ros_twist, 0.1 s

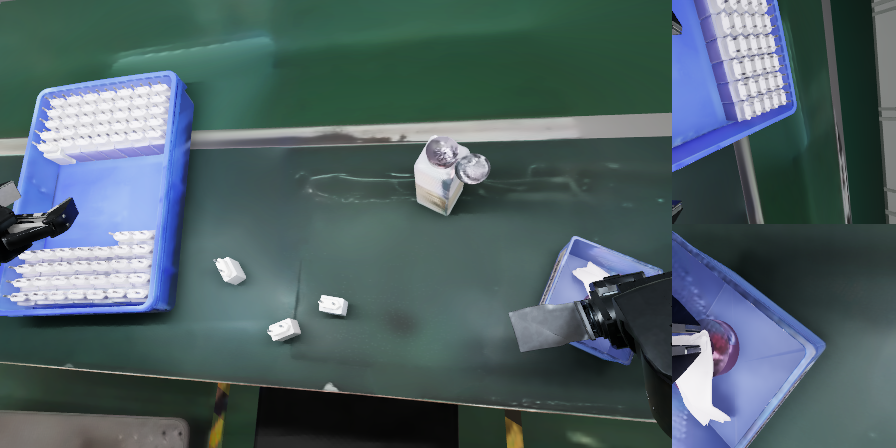R 224 -456 52, 6 -25 -97, 97 23 1, 10. L 356 335 221, 78 -21 -60, -25 -97 2, 107. Camera 160 -194 715, 28 20 -94, 5 -98 -19

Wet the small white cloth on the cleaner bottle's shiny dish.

right_twist: {linear: {x: -0.020, y: 0.002, z: 0.087}, angular: {x: -0.01, y: 0.06, z: 0.02}}
right_gripper: {position: 0.000}
left_twist: {linear: {x: 0.000, y: 0.000, z: 0.000}, angular: {x: 0.00, y: 0.00, z: 0.00}}
left_gripper: {position: 0.107}
